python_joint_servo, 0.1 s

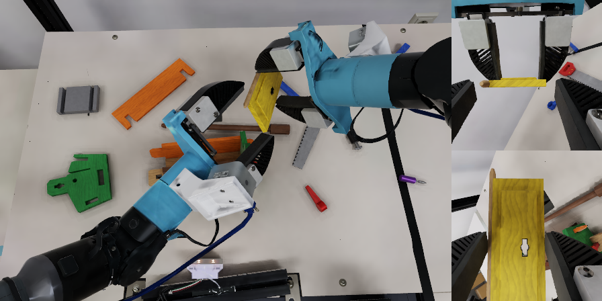R joints 6 84 -65 43 48 29, 364 -115 197, 44 56 -70, -50 -49 -71, 59. L joints -58 92 -39 -21 -45 59, 303 -74 213, 74 -67 -8, -51 -48 -71, 81. Camera 105 -31 619, 34 -1 -94, -3 -100 0
right.servo_j([0.097, 1.469, -1.135, 0.743, 0.841, 0.501])
right.gripper.move(0.059)
left.servo_j([-1.021, 1.605, -0.680, -0.365, -0.791, 1.038])
left.gripper.move(0.081)

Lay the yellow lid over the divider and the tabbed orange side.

right.gripper.move(0.043)
left.servo_j([-1.009, 1.637, -0.714, -0.343, -0.786, 1.019])
left.gripper.move(0.080)
